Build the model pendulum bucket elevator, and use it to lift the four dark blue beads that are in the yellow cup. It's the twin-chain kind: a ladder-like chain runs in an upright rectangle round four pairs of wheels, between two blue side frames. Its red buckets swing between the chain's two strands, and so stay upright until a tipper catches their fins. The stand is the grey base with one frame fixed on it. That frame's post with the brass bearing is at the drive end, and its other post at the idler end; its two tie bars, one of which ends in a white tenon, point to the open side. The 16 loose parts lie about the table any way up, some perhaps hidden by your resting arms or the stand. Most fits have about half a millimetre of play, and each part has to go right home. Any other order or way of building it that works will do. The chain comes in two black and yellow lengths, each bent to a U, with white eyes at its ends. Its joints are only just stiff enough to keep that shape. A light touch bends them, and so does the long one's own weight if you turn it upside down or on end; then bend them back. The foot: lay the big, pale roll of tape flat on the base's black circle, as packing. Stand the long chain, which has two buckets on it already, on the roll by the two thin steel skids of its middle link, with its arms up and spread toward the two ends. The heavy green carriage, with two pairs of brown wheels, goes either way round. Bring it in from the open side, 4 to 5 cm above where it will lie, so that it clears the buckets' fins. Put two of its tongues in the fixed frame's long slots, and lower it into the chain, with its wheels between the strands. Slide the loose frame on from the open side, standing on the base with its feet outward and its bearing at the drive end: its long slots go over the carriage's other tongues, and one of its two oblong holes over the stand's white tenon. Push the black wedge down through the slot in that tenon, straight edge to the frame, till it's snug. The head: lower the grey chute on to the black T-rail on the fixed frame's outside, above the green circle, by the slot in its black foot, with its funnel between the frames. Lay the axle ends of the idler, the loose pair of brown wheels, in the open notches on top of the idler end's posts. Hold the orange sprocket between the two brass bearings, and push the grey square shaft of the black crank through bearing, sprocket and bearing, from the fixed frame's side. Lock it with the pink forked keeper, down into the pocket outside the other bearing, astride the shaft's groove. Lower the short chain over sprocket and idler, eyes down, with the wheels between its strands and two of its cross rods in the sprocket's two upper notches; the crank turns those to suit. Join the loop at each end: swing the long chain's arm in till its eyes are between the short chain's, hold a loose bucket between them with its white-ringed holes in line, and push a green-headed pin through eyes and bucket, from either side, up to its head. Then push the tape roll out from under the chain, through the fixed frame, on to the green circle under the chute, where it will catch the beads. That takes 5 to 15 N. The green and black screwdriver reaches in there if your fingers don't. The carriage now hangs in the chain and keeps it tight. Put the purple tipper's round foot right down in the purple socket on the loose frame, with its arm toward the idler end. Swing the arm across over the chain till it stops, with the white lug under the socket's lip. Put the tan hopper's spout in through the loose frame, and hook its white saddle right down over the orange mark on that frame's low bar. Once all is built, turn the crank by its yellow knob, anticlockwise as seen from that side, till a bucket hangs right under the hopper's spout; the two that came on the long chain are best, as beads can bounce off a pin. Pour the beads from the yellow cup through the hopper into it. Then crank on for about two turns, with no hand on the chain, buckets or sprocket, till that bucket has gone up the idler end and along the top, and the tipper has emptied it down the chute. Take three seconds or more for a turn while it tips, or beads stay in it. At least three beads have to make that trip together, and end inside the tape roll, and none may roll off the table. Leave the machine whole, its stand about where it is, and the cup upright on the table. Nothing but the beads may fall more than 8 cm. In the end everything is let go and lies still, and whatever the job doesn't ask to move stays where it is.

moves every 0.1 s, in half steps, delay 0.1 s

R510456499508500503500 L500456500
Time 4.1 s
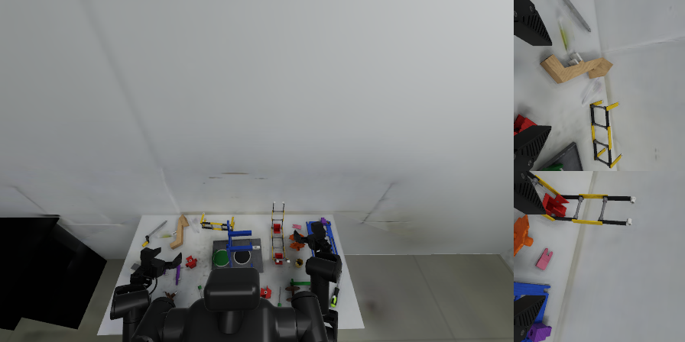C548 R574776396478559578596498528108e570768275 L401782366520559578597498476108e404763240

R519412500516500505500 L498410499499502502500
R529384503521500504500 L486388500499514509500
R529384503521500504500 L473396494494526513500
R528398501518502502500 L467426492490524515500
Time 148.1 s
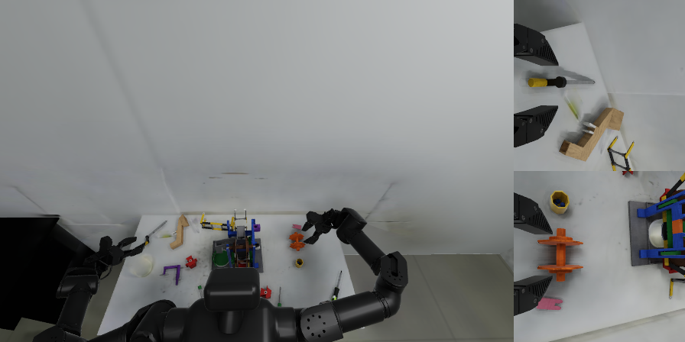C548 R575781384458591500500500600062e618698300 L352789380538558572588501453061e360726261

L493502503
L496502502
hold
hold
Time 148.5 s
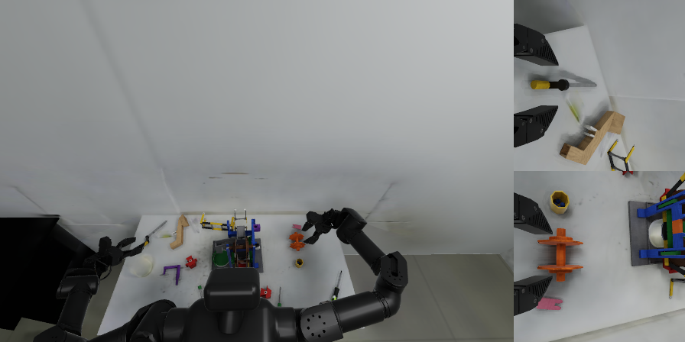C548 R575781384458591500500500600062e618698300 L351790380537558572589500455061e360727261

L501498503
L501498503
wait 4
R493514500 L504508512500500500472
R487526498 L511516524500500500472
R490522493 L510512518500500500478
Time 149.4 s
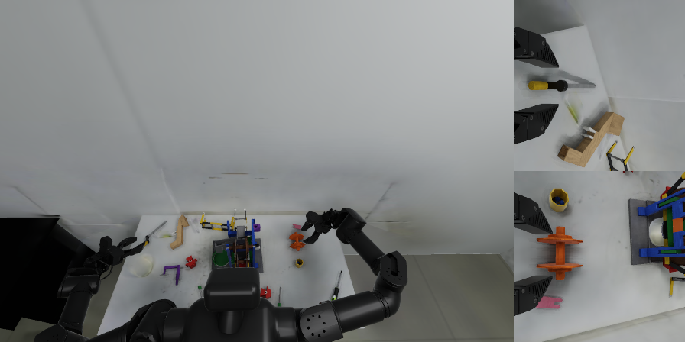C548 R574783385458591501500499600062e618698301 L351791382537558573589500455048e360727262

R492522495 L509510515500500500492
R491522499 L506512516
R491524496 L508512517
R497514498 L504508512
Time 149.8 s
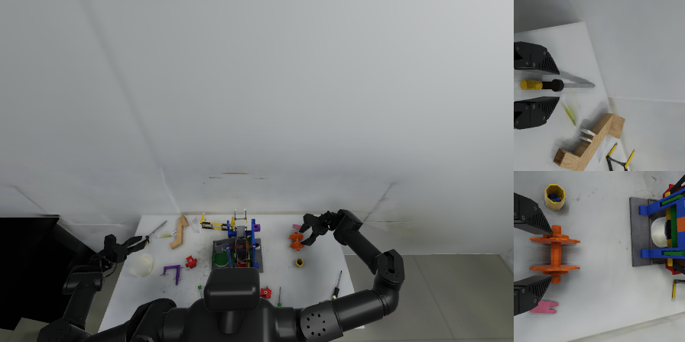C548 R572787384458591501500499600062e617698302 L353793386537558573589500455034e360728266

R497512498 L503506509
R497514498 L503506509
R497516498 L503506509
R497514498 L503506509
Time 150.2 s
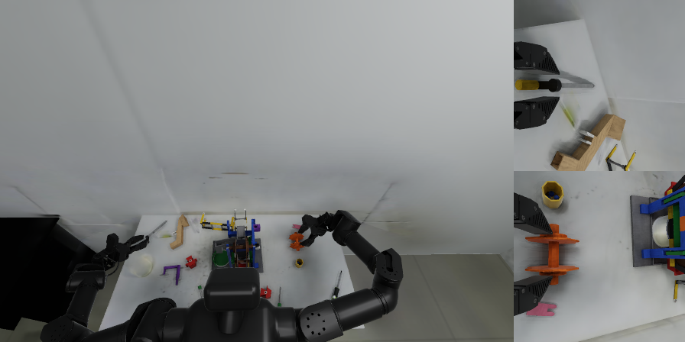C548 R571789384458591501500499600062e617699303 L354795387537558573589500455034e360729268

R497514498 L503506509
R497512498 L503506509
R499508497 L501504506
R501504498
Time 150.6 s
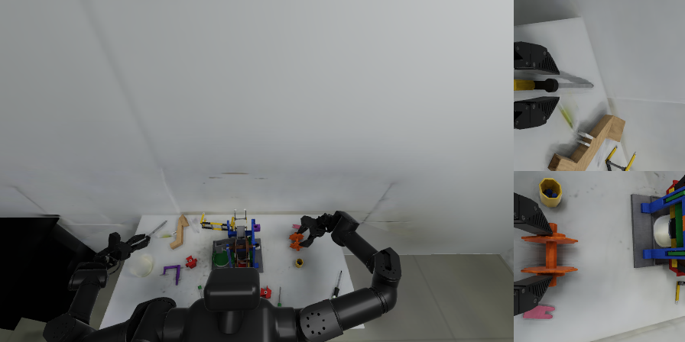C548 R570791384458591500500499600062e617699304 L355796389537558573589500455034e361729269

hold
hold
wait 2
R502502501499502502460 L498500499498500499466
R502500501500500500460 L500500500498500499466
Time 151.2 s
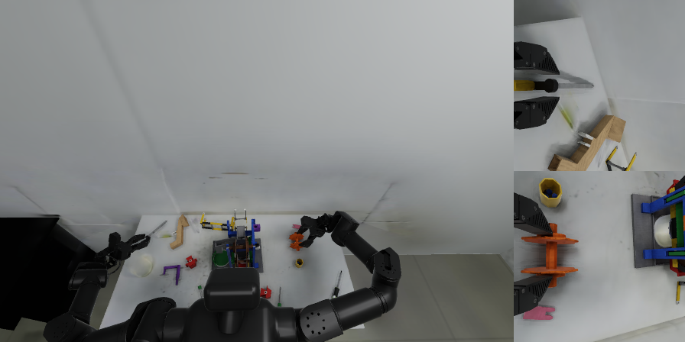C548 R570791384458591500500500600058e617699304 L355796389537558573589500455030e361730270

R500500500500500500460 L501500498500500500476
R499502497500500500460 L501500498500502500480
R499502497500500500460 L500500500500500500480
R499502497498500499460 L500500500500500500480
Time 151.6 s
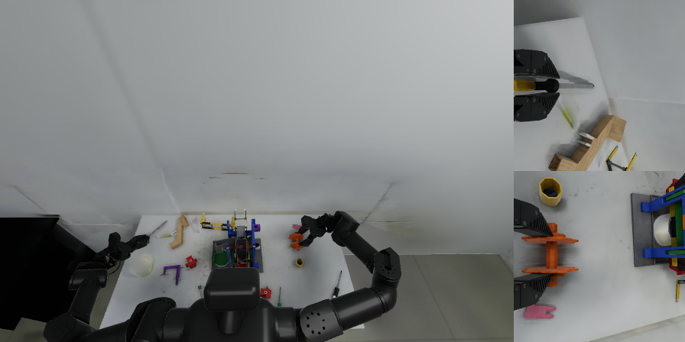C548 R570791384458591501500499600053e617699304 L355796389537558573589500455021e361730270

hold
hold
hold
hold
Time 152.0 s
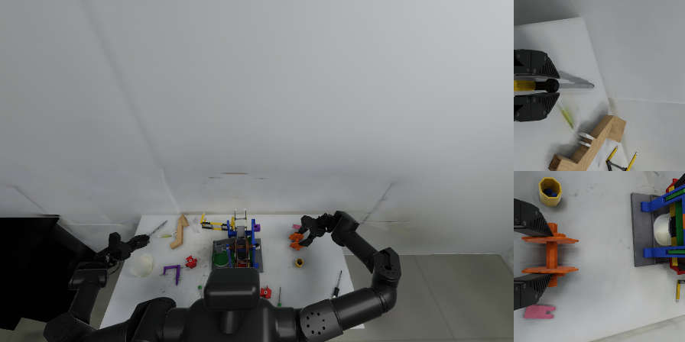C548 R570791384458591501501500600053e617699304 L355796389537558573589500455021e361730270

R499476497 L500474500
R499452497 L500450500
R495430508504498501490 L505436503502502501490
R488426511507496500490 L513438499501506498490
R463418512513484494490 L547438495503518495490
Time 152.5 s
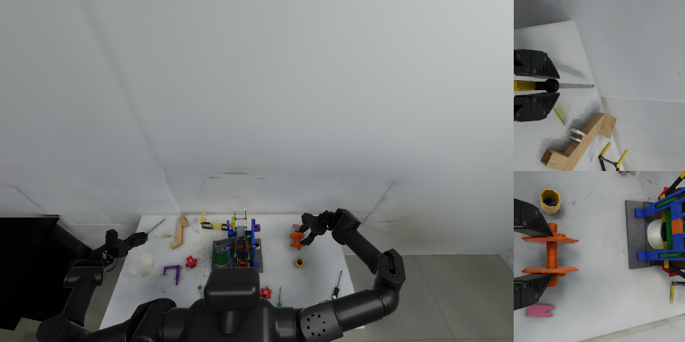C548 R569783383459591499500501600053e617697302 L355787389538558572589500454021e359725267

R445410511518474490490 L575436492506528494490
R437414511520472492490 L578448491506528494490
R445428511517476492490 L569456493505524496490
R451438509514480493490 L562462493503522495490
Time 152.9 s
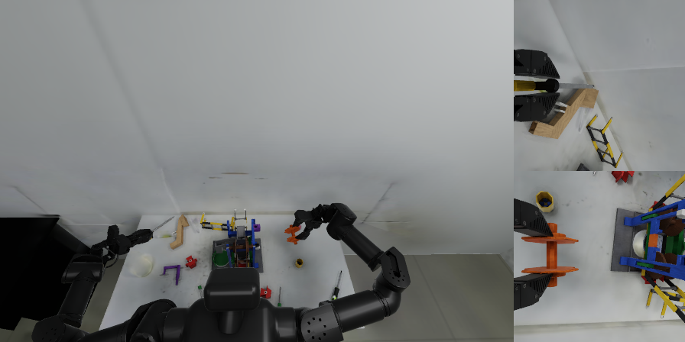C548 R560769384464593502484492598053e617694302 L369776387552554566579498439021e358723266

R451438509514480493490 L563462491503524495490
R450438508514478493490 L565462492503524495490
R450440508514478493490 L565460495504524493490
R451440509517478492490 L567460493506524494490e499500516
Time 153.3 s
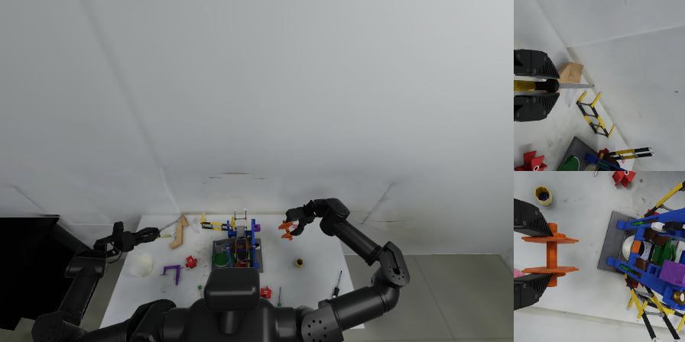C548 R552759385468595505471486595053e616692305 L380770385563551558570496428021e358721267

R451438509517478492490 L565462492505524496490e499498516
R451438506514478493490 L565462492504524493490
R450438508514478493490 L564462494504524493490
R450438508515478491490 L565464492503524495490
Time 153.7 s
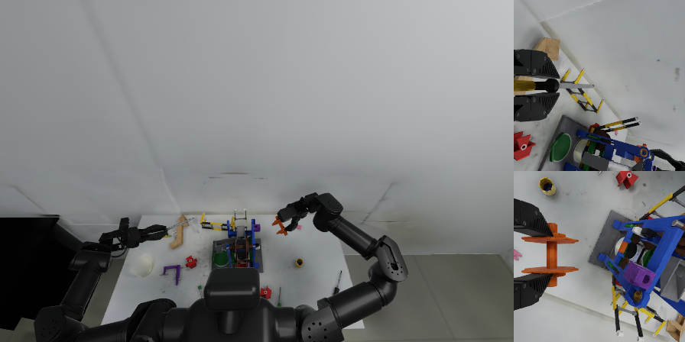C548 R541747386473596510455478587053e613687309 L394761383575546547555496416021e357718272

R451438506515478491490 L565464492503524495490
R451438506514478493490e480484527 L566464491503524495490
R450438508514478493490e479484529 L564464490503524495490
R448442506514478493490 L563466489503524495490
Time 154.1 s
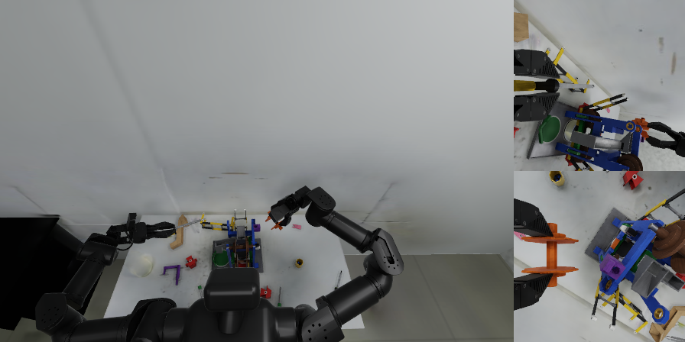C548 R532736387478596515441474576053e609683315 L407754382584542535540496408021e356711278

R451442506514478493490 L560470489505524496490e506400564
R452436507517478492490 L558480488501522498490
R454438508515478491490 L561480487499522497490
R452438507514478493490 L564468487503524495490
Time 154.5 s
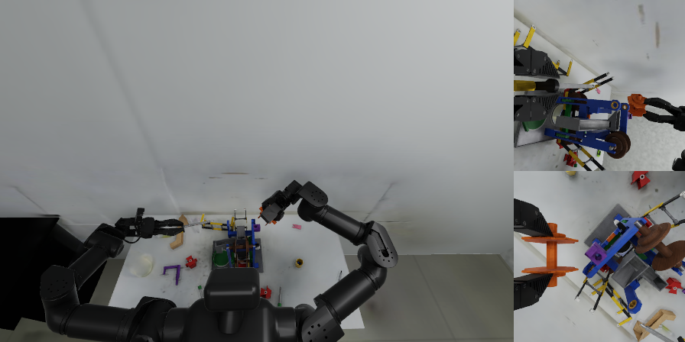C548 R522726387481596521428472564053e604678320 L420746380590538521524498403021e357695290

R451436509514480493490 L565466488503524495490
R452436507514480493490 L563468489502524494490
R448440506515476491490 L538480494502514497490
R445442504517474489490 L510498499
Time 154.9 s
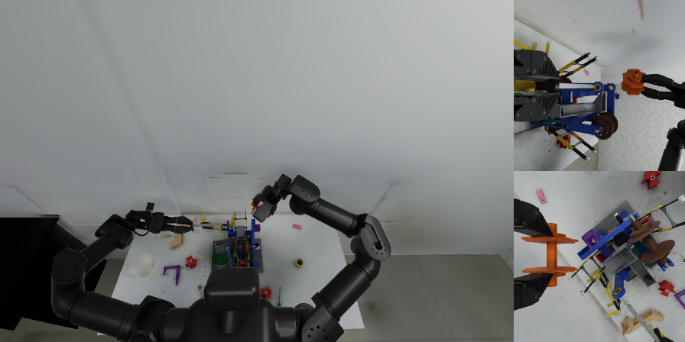C548 R514716388483595525419472552053e598673325 L431740378594534508509500400021e360690298

R457456503513480492490
R460480495509478489490
R457502489510472485490e465472513
R453522481508468481490e460472517
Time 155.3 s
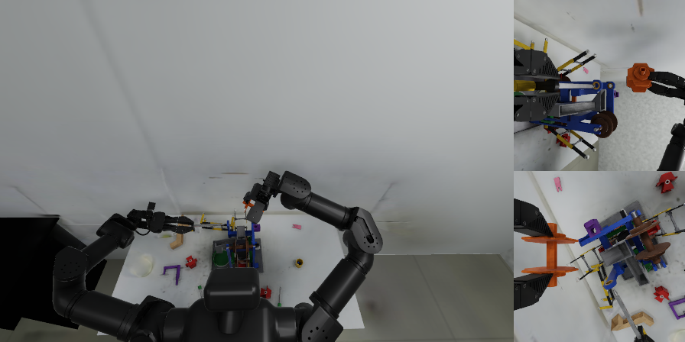C548 R504710388486594531409476532053e590668329 L432740377594534506507500400021e360689299

R458534480507468478490
R462536482506470480490
R466532482504476483490
R473526487502482487490
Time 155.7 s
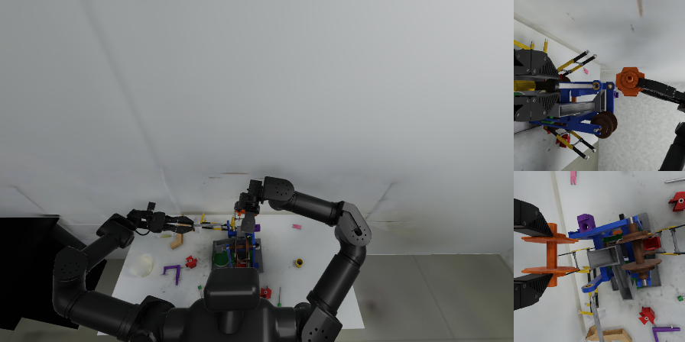C548 R496717384492594533401488511053e583664333 L432740377594534507507500400021e360689299

R486514493502488494490
R489510495502490494490e485482497
R487512494502490494490e483478496
R487508494503490492490
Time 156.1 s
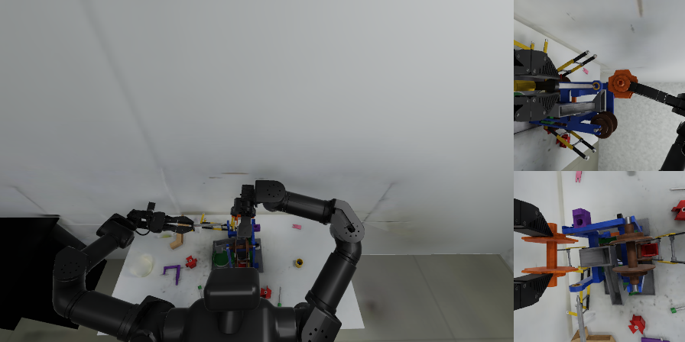C548 R493720382494594533400493503053e579663334 L432740378594534507507500400021e360689299

R491506496503492495490
R489504498502494497490
R491506496502494497490
R491506496501494496490
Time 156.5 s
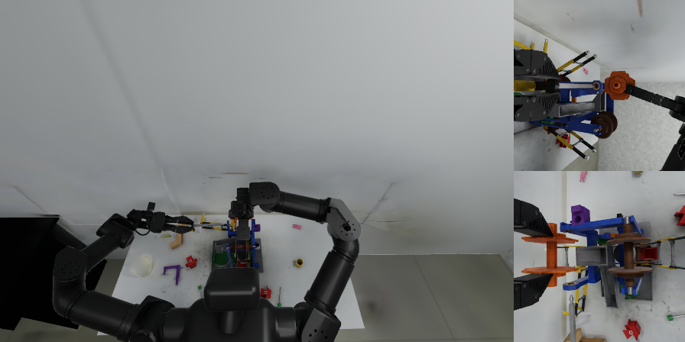C548 R491722381497594534400498497053e576661335 L432740378594534507507500400021e360689299

R492508495501494496490
R494504498e491486496
Re494486494
R500494500
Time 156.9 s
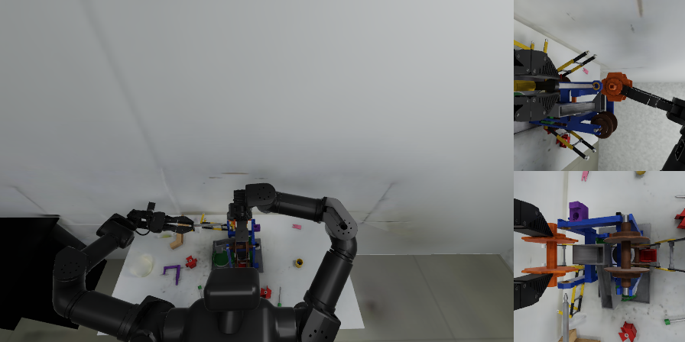C548 R489724380498594534400500494053e574660335 L432740378594534507507500400021e360689299

R499496502
R497496501
R497496501
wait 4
R500504500 L504500501
R500510500 L509500501
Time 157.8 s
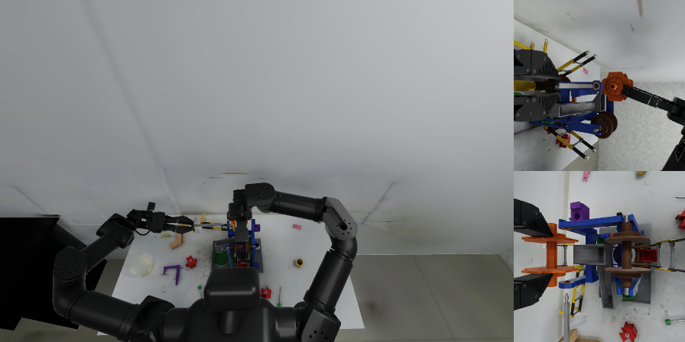C548 R489724380498594534400500493053e573659335 L432740378594534507507500400021e360689299

R502514501500498500490 L513502499
R504516501 L513500499
R504518501 L513500499503502499490
R503518499 L512500500
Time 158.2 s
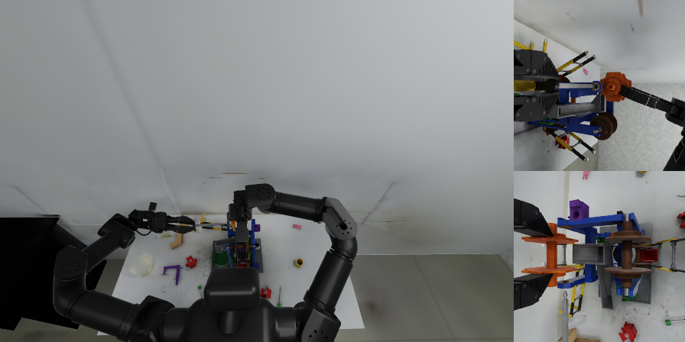C548 R489725380497594535400500492053e574660335 L434740378594534507508500400021e361689300

R503518499 L513500499
R503516499 L513498499
R503518499 L513498499
R503518499 L507498500
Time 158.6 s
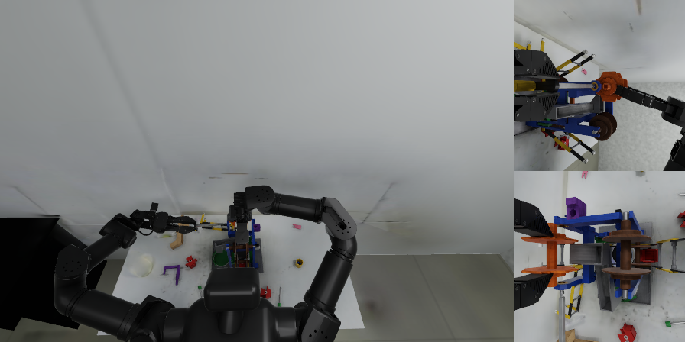C548 R489728380497594535400500492053e574661335 L436740378594534507507501400021e361689300

R503518499 L506500499
R503518499
R502522497
R501518498
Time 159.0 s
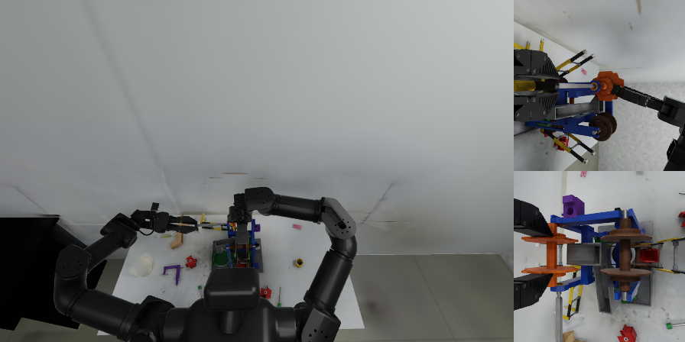C548 R489730380497594535400500493053e574662336 L436740378594534507507501400021e361689300

R501522496
R501518498
R502518497
R501518498
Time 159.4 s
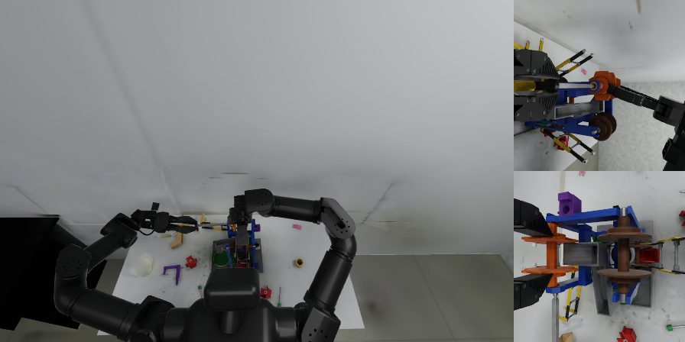C548 R489733380497594535400500493053e574662336 L437740378594534507507501400021e361689301

R501512498
R501506498
R501504498
R501504498
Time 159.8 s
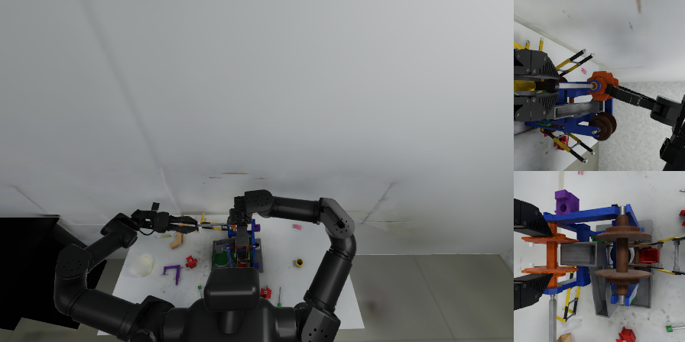C548 R489734380497594535400500493053e574663337 L437740378594534507507501400021e361689301

R501504498
R501504498
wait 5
L504498501
L509498501
L509498501
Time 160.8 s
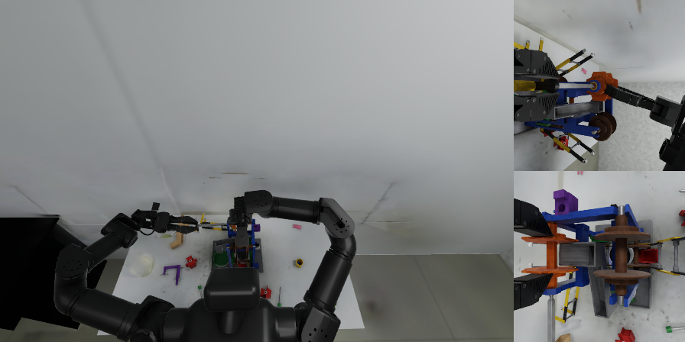C548 R489735380498594534400500493053e574663337 L437740378594534507507501400022e361689301

L509498501
L512500500
L514500500
L507500500
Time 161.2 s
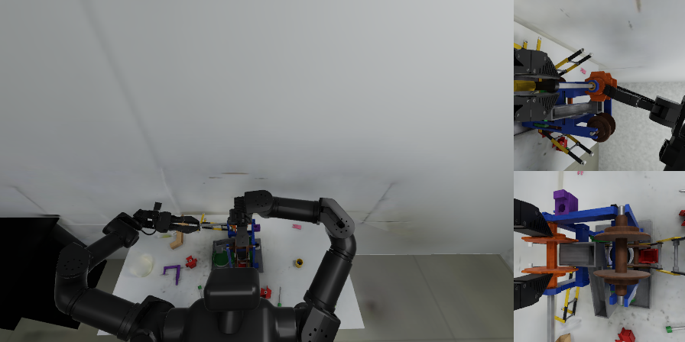C548 R489735380498594534400500493053e574663337 L439740378594534507507501400022e362688301

L507498500
L511498502
L513498502
L509498501
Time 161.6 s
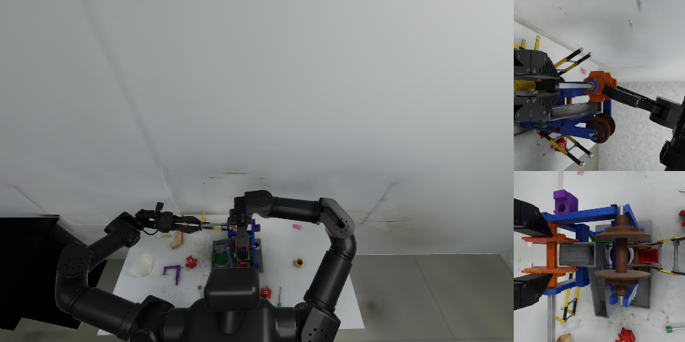C548 R489735380498594534400500493053e574663337 L441740378594534507507501400022e362688302

L507498500
L512498500
L513498502
L509498501
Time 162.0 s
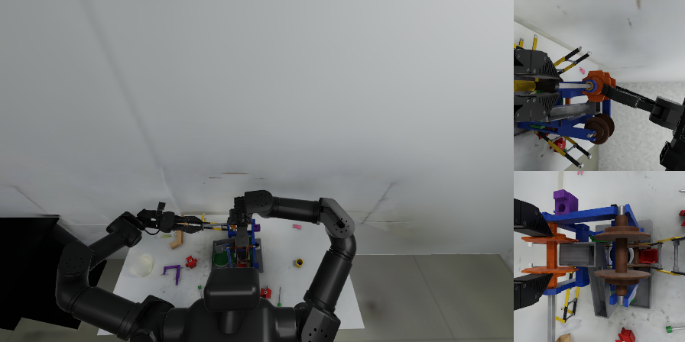C548 R489735380498594534400500493053e574663337 L443740378594534507507501400022e362687303

L509498501
L512498500
L513498499
L507498500
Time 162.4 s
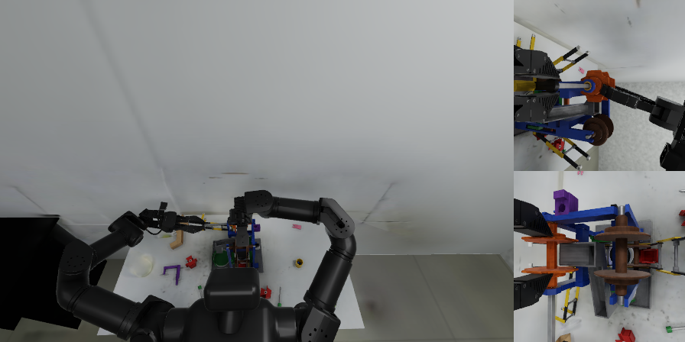C548 R489735380498594534400500493053e574663337 L445740378594534507507501400022e363687304

L509498501
L512498500
L513498502
L509498501
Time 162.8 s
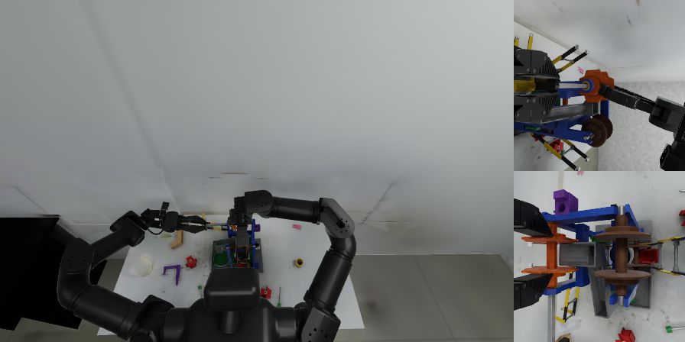C548 R489735380498594534400500493053e574663337 L447740379594534507507501400022e363686304

L509498501
L512498500
L513498502
L507498500
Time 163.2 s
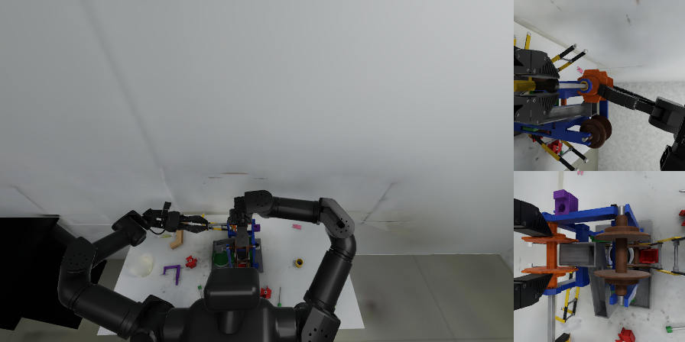C548 R489735380498594534400500493053e574663337 L449740379594534507507501400022e364686305

L507498500
L512498500
L513498502
L509498501
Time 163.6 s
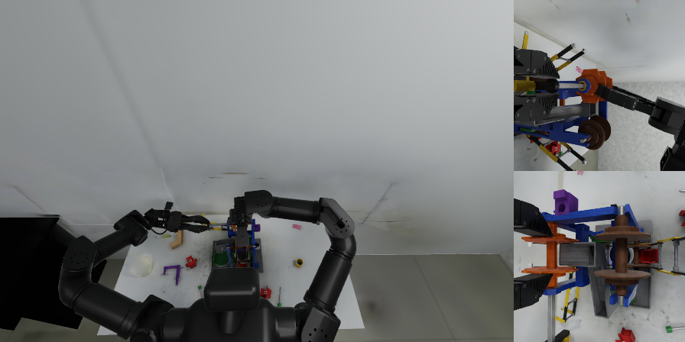C548 R489735380498594534400500493053e574663337 L451740379594534507507501400022e364685306

L509498501
L512498500
L512498500
L509498501
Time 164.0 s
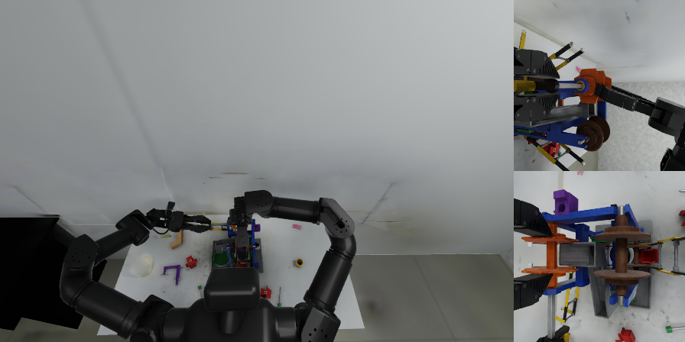C548 R489735380498594534400500493053e574663337 L453740379594534507507501400022e365685307

L509498501
L512498500
L513498502
L509498501
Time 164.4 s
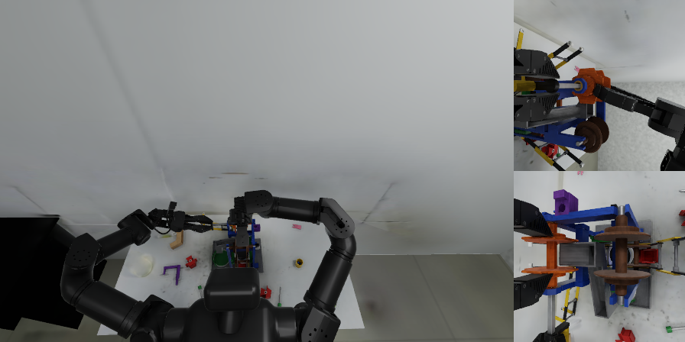C548 R489735380498594534400500493053e574663337 L455740379594534507507501400022e365685308

L507498500
L510498499
L513498502
L509498501
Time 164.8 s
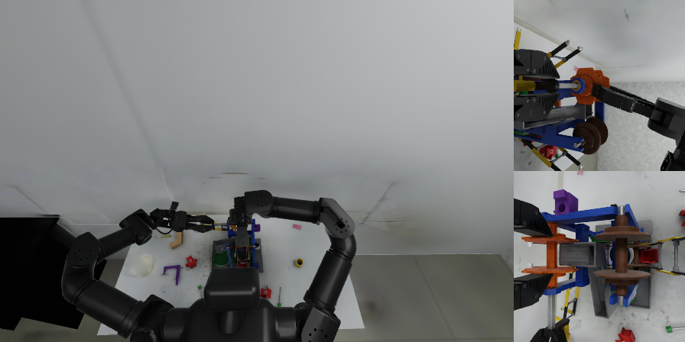C548 R489735380498594534400500493053e574663337 L457740379594534507507501400022e366684308

L509498501
L512498500
L514498500
L509498501
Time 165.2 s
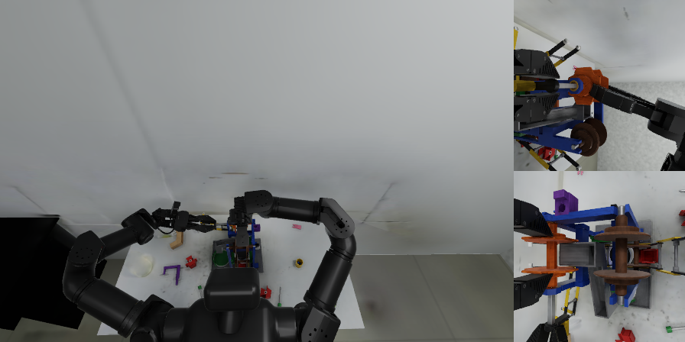C548 R489735380498594534400500493053e574663337 L459740379594534507507501400022e366684309

L509498501
L512498500e499506502
L512498500e499506502
L507498500
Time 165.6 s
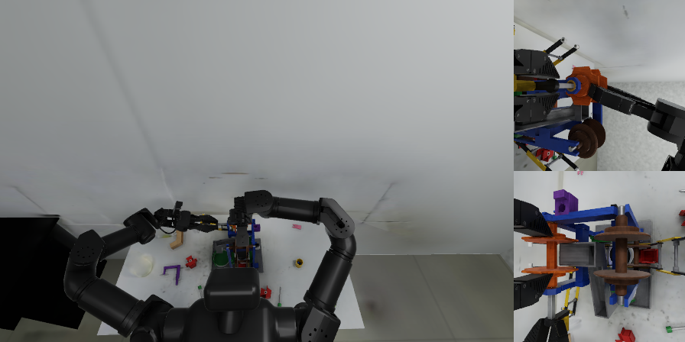C548 R489735380498594534400500493053e574663337 L461740380594534507507501400022e367684310

L507498500
L512498500
L513498502
L509498501
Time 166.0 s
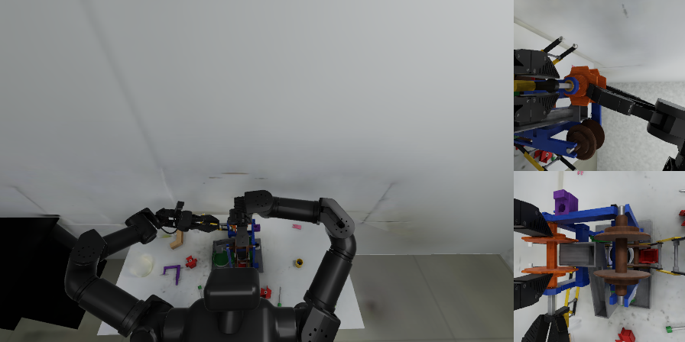C548 R489735380498594534400500493053e574663337 L463740380594534507507501400022e367684311

L509498501
L512498500
L513498502
L507498500
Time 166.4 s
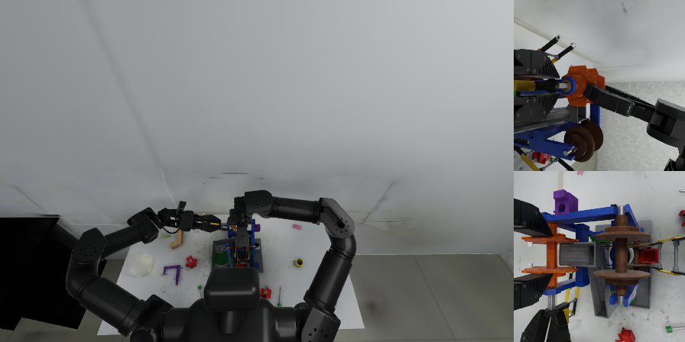C548 R489735380498594534400500493053e574663337 L465740380594534507507501400022e368684312

L507498500
L512498500
L513498502
L509498501
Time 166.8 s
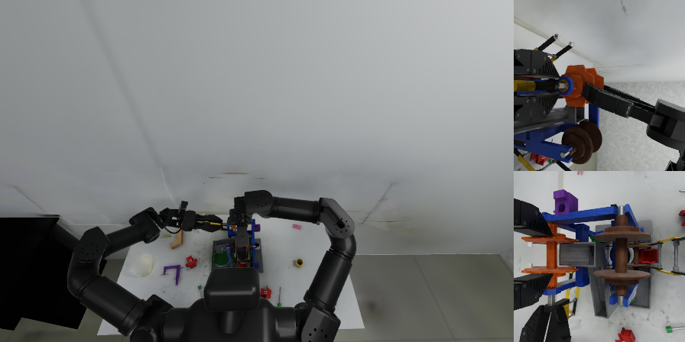C548 R489735380498594534400500493053e574663337 L467740380594534507507501400022e369683313

L509498501
L512498500
L513498502
L509498501
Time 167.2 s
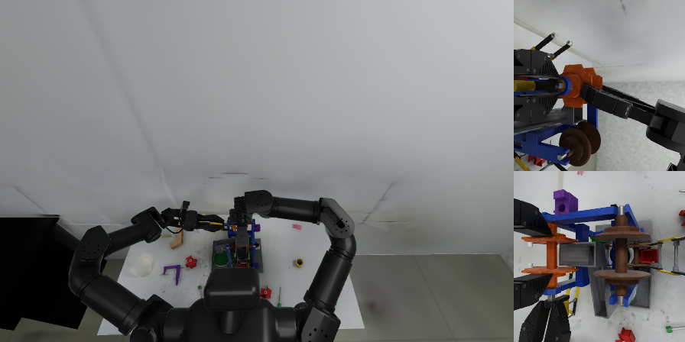C548 R489735380498594534400500493053e574663337 L469740380594534507507501400022e370683314

L507498500
L509498501
L510498499
L509498501
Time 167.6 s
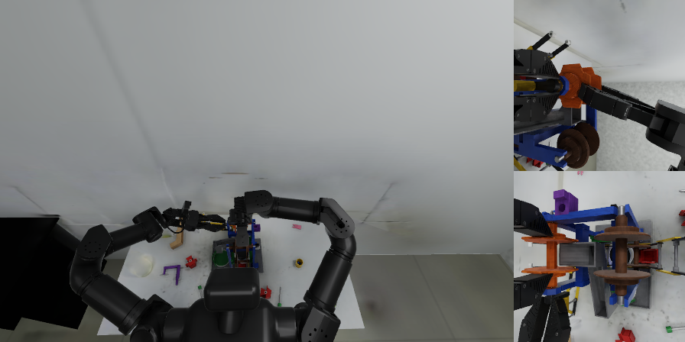C548 R489735380498594534400500493053e574663337 L470740380594534507507501400022e370683315

L509498501
L509498501
L506498499
L500500500
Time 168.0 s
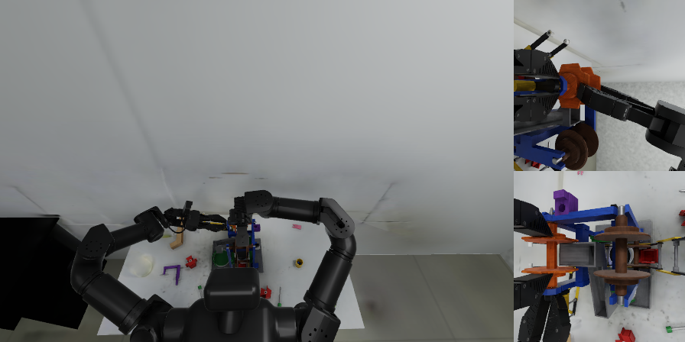C548 R489735380498594534400500493053e574663337 L471740380594534507507501400022e371683315

hold
L498500499
hold
R500500500499500502514 L498500499500500500514
R500500500499500502510 L498500499500500500512
R500500500499500502509 L498500499500500500511
L497500501500500500505
